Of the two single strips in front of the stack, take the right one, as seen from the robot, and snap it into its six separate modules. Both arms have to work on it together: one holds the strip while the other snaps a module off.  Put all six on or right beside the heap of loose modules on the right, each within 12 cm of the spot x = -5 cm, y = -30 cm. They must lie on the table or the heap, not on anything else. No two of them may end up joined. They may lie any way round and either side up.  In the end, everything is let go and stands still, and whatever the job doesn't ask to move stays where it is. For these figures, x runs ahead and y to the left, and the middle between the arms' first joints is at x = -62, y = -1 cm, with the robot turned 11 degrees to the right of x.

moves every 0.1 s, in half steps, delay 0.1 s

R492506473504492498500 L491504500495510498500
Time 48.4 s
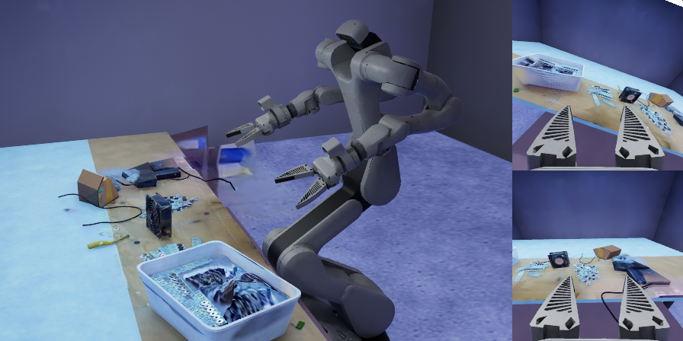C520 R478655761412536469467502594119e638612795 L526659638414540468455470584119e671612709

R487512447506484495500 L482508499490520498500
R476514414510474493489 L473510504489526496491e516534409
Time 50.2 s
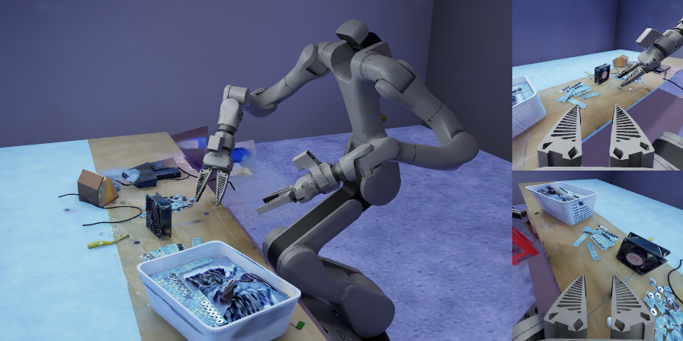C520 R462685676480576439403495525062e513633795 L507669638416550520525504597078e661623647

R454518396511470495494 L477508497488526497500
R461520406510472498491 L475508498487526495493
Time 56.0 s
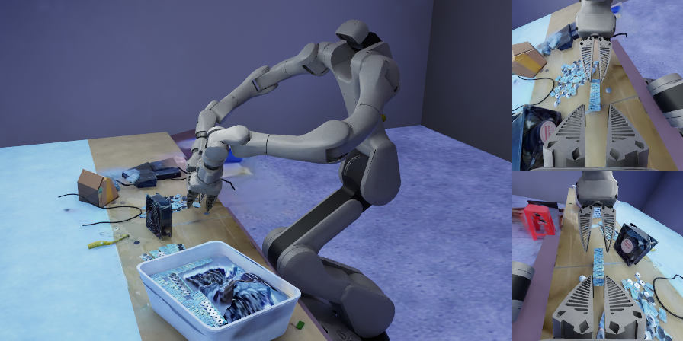C520 R450694704494564424403478489025e517618826 L454690685476582551597522511055e558605621

L496496502
L497498503
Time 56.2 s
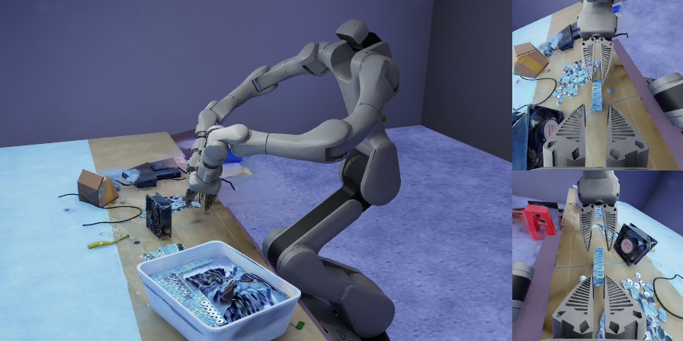C520 R450694704494564424403478489025e517618826 L453689684475582551597523511055e557604621

hold
hold
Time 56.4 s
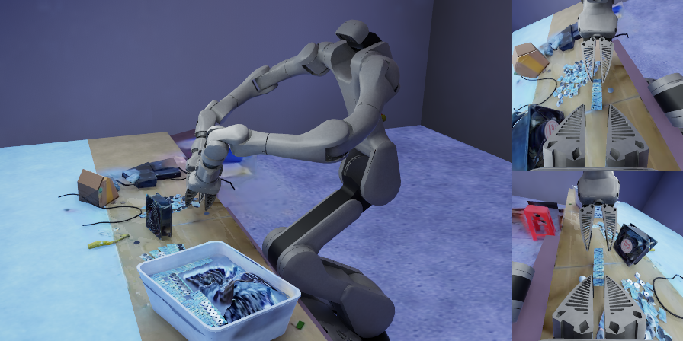C520 R450694704494564424403478489025e517618826 L453689684475582551597523511055e557604621

hold
L499498503500500500479
L500496504500500500479
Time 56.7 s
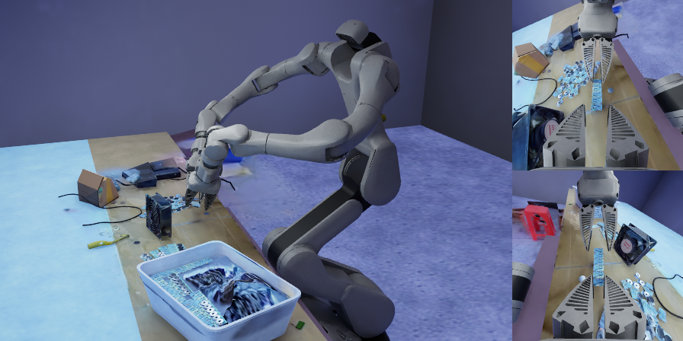C520 R450694704494564424403478489025e517618826 L453689684475582551597523511049e557604621

L500498504500500500460
L499498503500500500469e495488498
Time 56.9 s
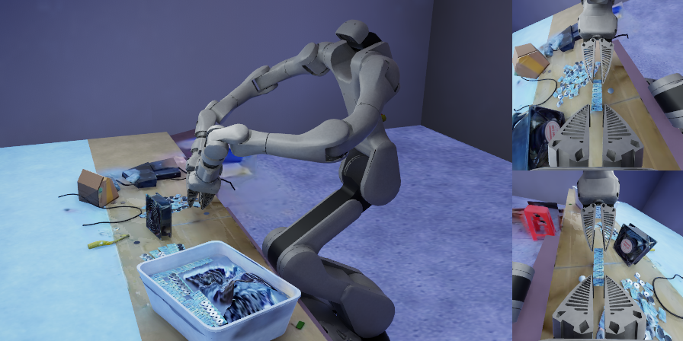C520 R450694704494564424403478489025e517618826 L453689685475582551597523511028e557604621

L500500500500500500475e495488498
L498496496500500500475
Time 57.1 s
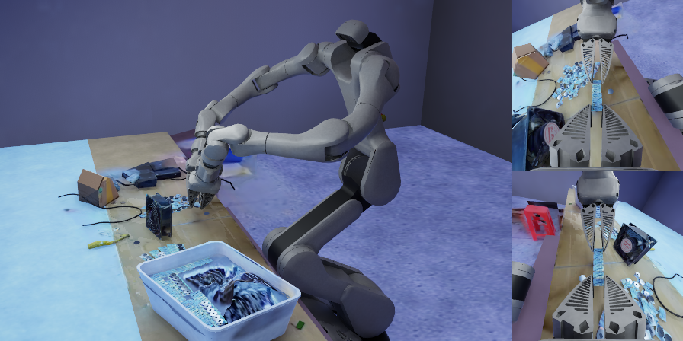C520 R449694705494564424403478489025e517618826 L453689685475582551597523511025e557603621

L499498498500500500475
R499500498514504502490
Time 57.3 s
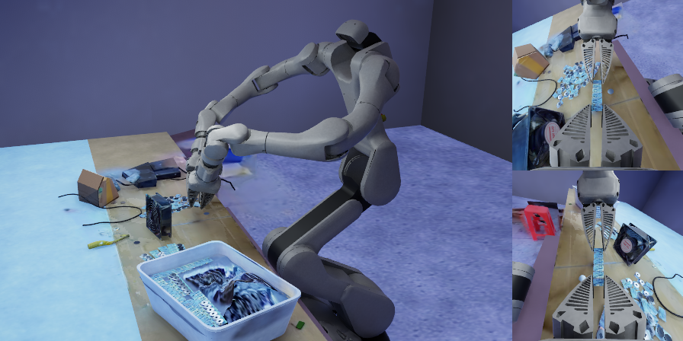C520 R449694705494564424403478489025e517618826 L453689685475582552597523511025e557603621

R500502496531508506490
R498498496540510506490
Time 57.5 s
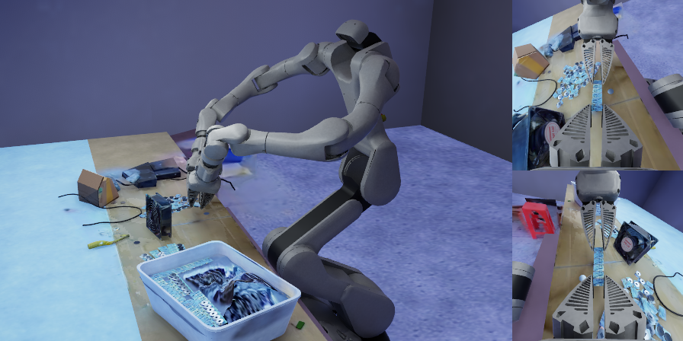C520 R450695704492569428403478490025e516617825 L453689685475582552597523511025e557603621

R498498496540510506490
R496496500540508506490 Le493478494
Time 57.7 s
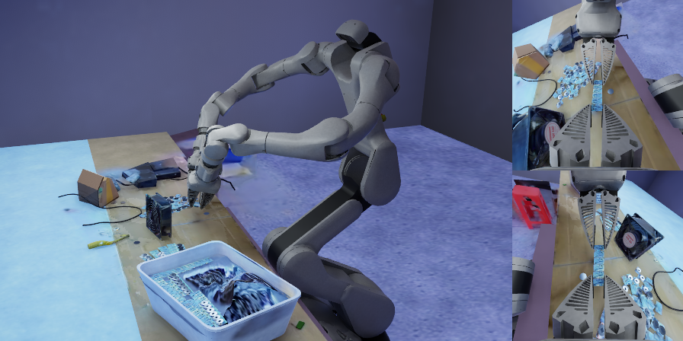C520 R450695704489578439403478490025e512616822 L453689685475582552597523511025e557603621

R495496504540508506490 Le491474495
R492494512520506500490 L492492493
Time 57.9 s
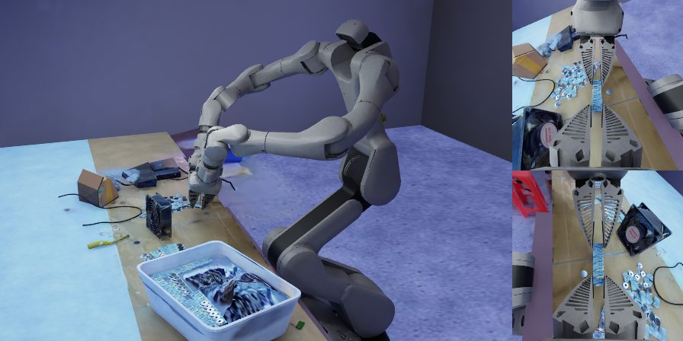C520 R450696705486586451403478490025e508615816 L453689686476582552597522511025e556601620

R493496523502504495490 L497498497
R499512551491502484490 L503504501
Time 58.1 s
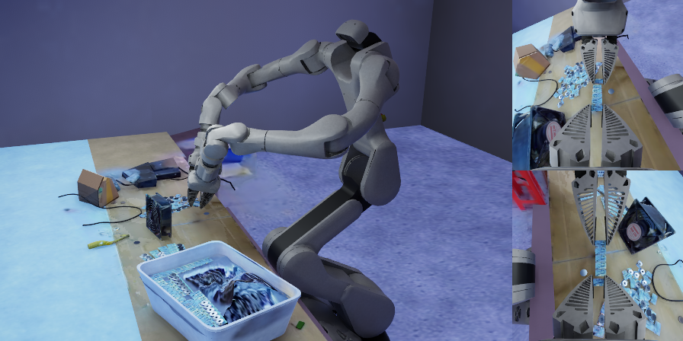C520 R450695706486588455403479490025e505615813 L452688685475582551597523511025e556600620

R507526569487502477490 L503504501
R504536566490504478490 Le492480497
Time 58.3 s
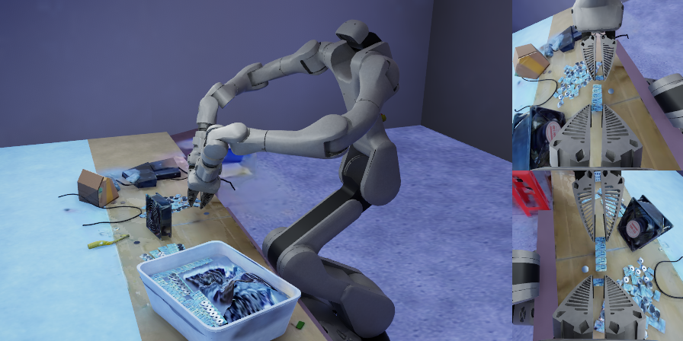C520 R450696710491587451402485491025e507614817 L453688685475582551597523511025e556600620

R504540547492504482490 Le492478497
R502528523493502490490e516516506 L496494495
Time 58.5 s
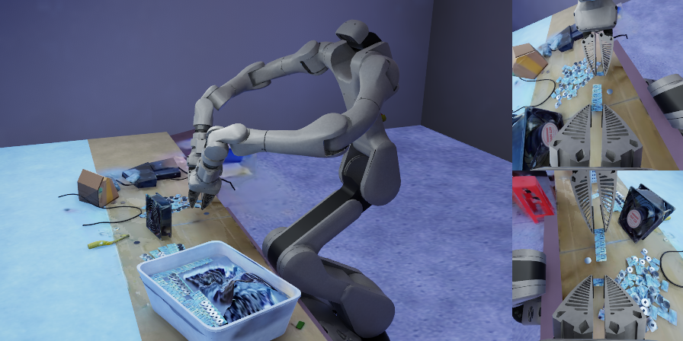C520 R451699716497586448401492492025e509614821 L453689685475582552597522511025e556599620

R501518511e511516499
R505516506501500497516 L503502503
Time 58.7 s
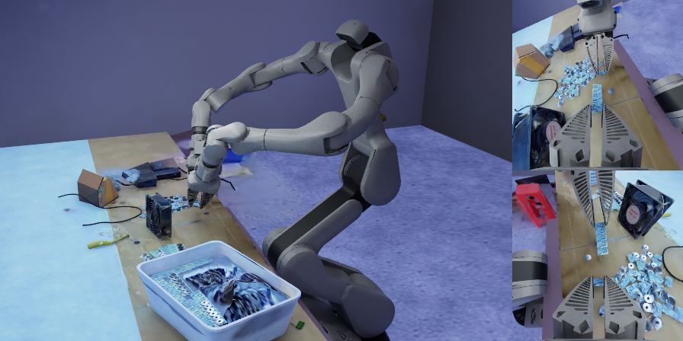C520 R451701717499584446400494493025e511615821 L453688685475582551597523511025e555598619

R504508505501500497516
R497502503500500500515
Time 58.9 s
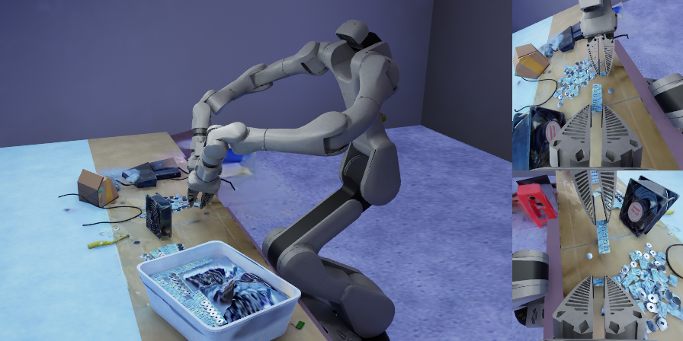C520 R451702718500584446400496493030e511616821 L453688685475582551597523511025e555597619

Le496488500
Le496490500
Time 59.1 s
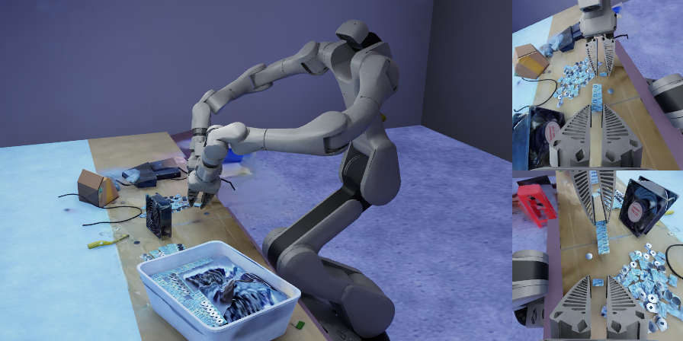C520 R451702717500584446400496493038e511616821 L453689685475582552597523511025e555597619

L497496497
hold
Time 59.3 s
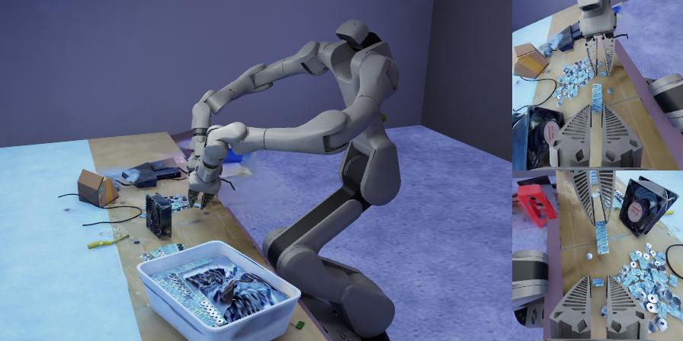C520 R451702718500584446400496493038e511616821 L453689685475582551597523511025e555596619

hold
hold
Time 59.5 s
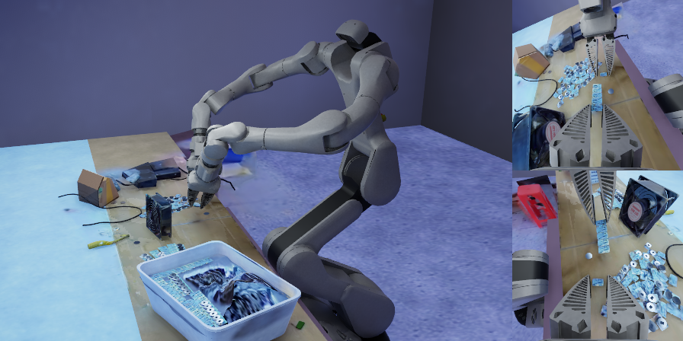C520 R451702718500584446400496493039e511616821 L453688685475582551597523511025e555596619

hold
R498482492486496504500
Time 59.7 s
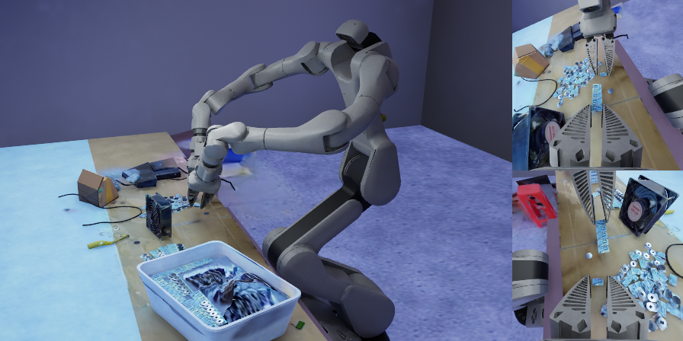C520 R451702718500584446400496493039e511616821 L453689685475582551597523511025e555596619

R498464486470494507500
R496472478464494508507
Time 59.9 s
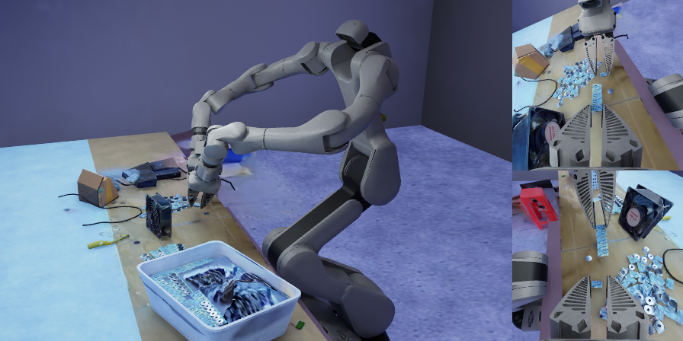C520 R451699716499580441401493491039e513616823 L453688685475582551597523511025e555596619

R496488471465494510507
R497494460464492508508
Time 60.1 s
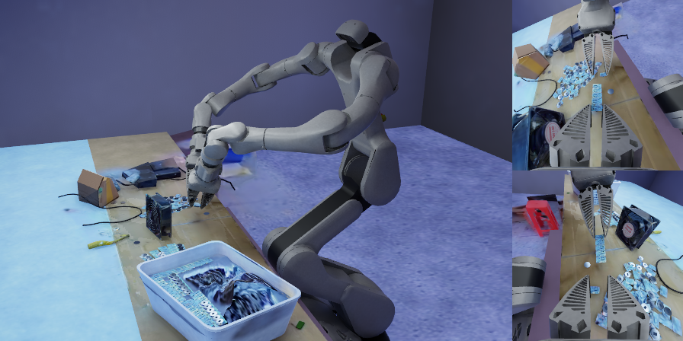C520 R450696714498572431401488490042e516617826 L453688685475582552597523511025e555596619

R500496456464492508505
R503496453464492508506
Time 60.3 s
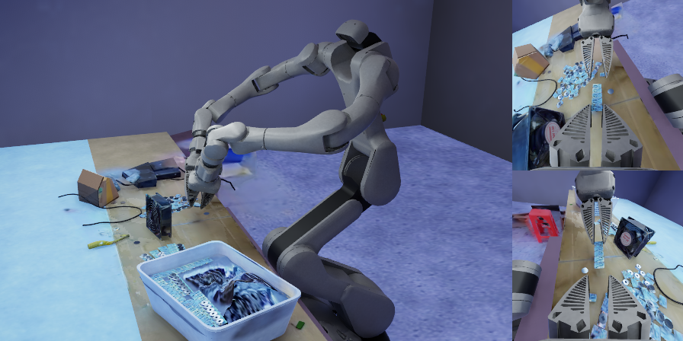C520 R449695710498563422402483489047e518620825 L453689685475582552597523511025e555596619

R507494453466494507500
R508494464479496503500
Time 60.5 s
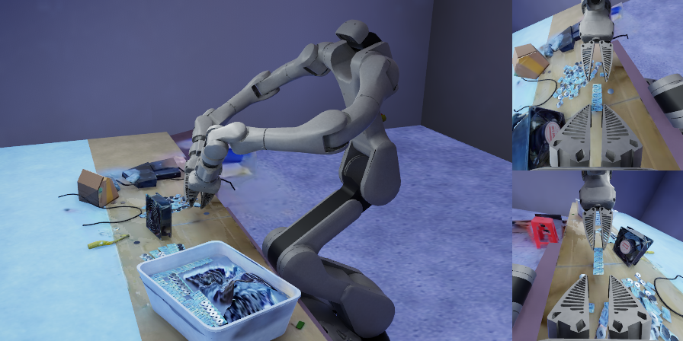C520 R449695705499553415403479488049e519624823 L453689685475582551597523511025e555596619

R507494473493500499500
R503494483
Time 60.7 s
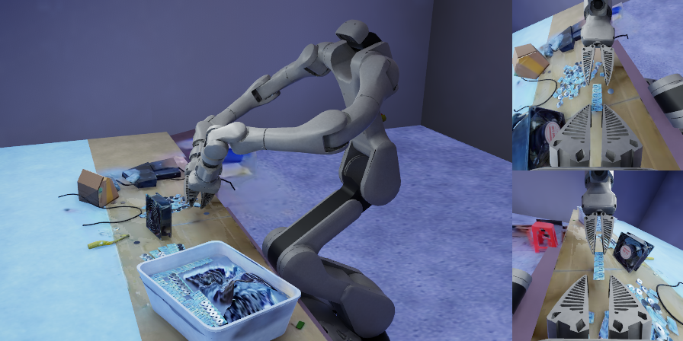C520 R450695703499549413403478488050e520626821 L453689685475582551597523511025e555596619

R500496491
R498498496
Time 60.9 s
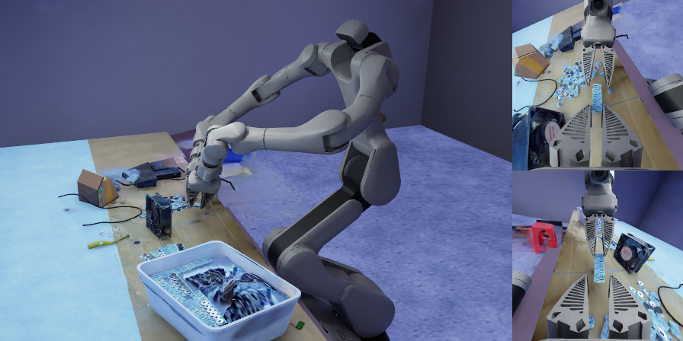C520 R450694701499548412403478489050e520627820 L453689685475582551597523511025e555596619

R498498496
R498498496
R498498496
R498498496
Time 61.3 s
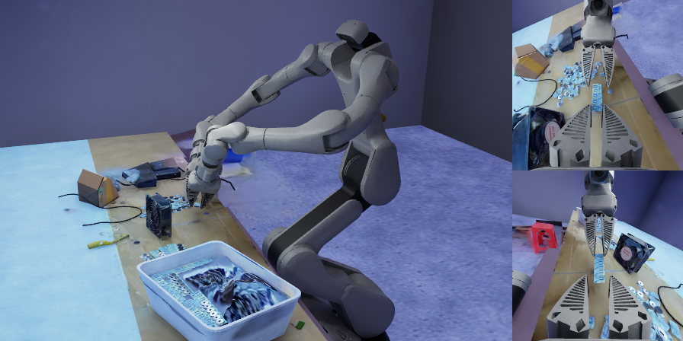C520 R450694701499548412403478489050e520627820 L453689685475582551597523511025e555596619

hold
hold
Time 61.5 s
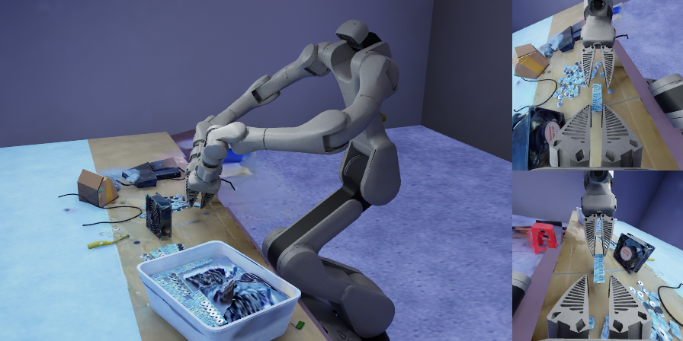C520 R450694701499548412403478489050e520627820 L453689685475582551597523511025e555596619

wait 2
R500498500498500501483
R498496501500500500483
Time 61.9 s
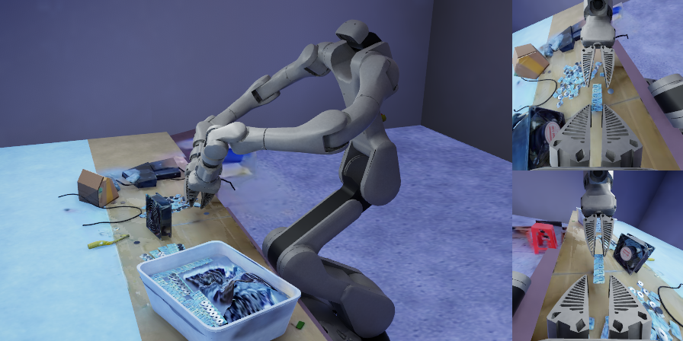C520 R450694701499548412403478489047e520627820 L453689685475582551597523511025e555596619

R498496501500498500460
R499498503501500502468
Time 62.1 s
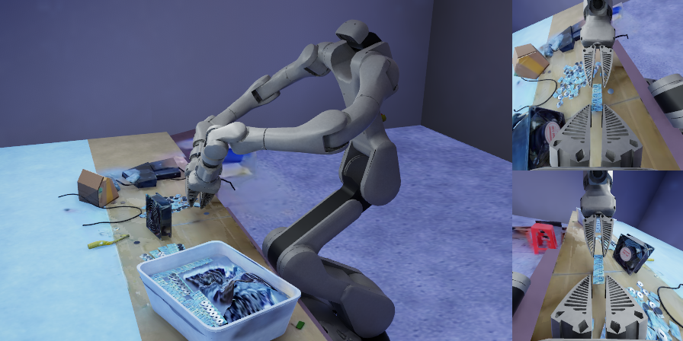C520 R450694701499548412403478489029e520627820 L453689685475582552597523511025e555596619

R499500503501500502475
R501502502500500500475
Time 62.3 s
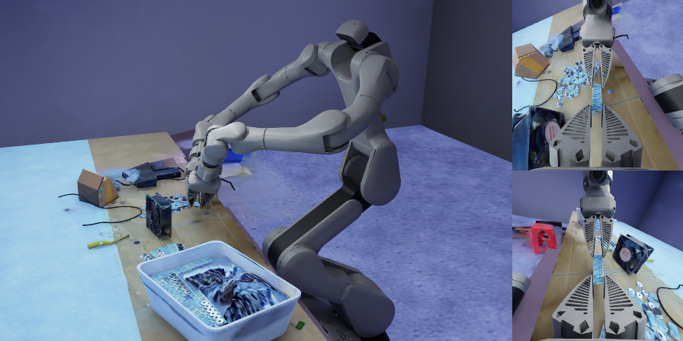C520 R450693701499548412403478489026e519626820 L453688685475582551597523511025e555596619

R501504502500500500475
R501502502516504501490
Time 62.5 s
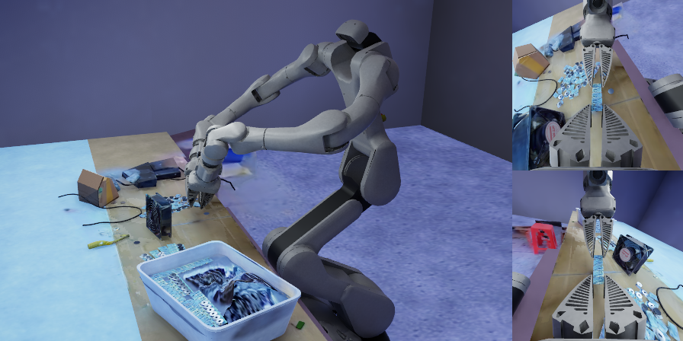C520 R450693701499548412403478489026e519626821 L453688685475582551597523511025e555596619

R501500502530506504490
R501498502537508505490
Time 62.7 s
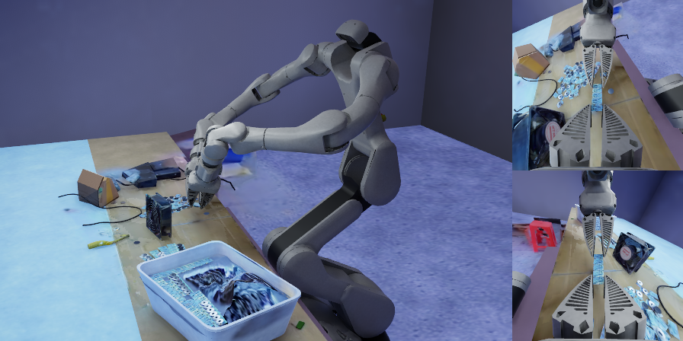C520 R450694701497554416403478490026e519624822 L453688685475582551597523511025e555596619

R501498502540508506490
R501498506540508506490
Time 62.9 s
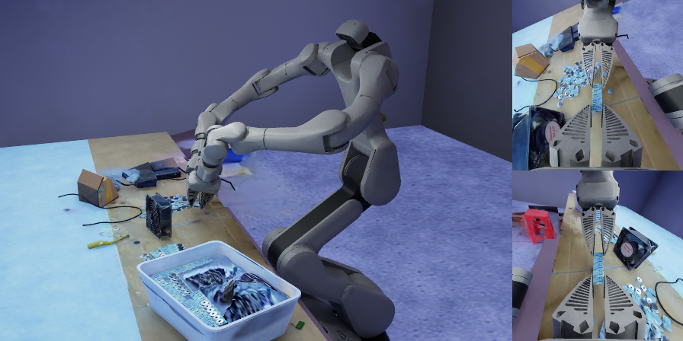C520 R450694701494564424403478489026e517621823 L453689685475582551597523511025e555596619

R497496508538508507490
R489500518520506500490
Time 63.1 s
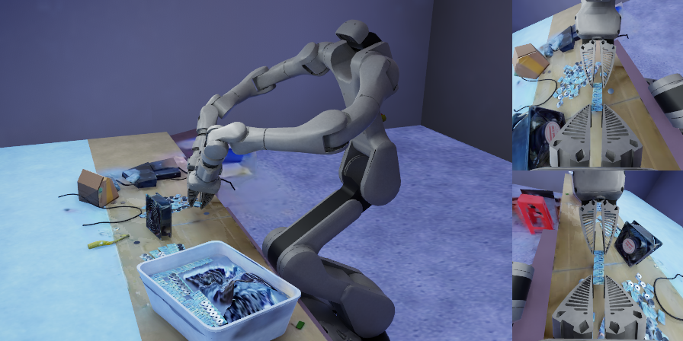C520 R450694701491574433403478489026e514618822 L453689685475582551597523511025e555596619

R480502524501504493490
R461510535490502483490
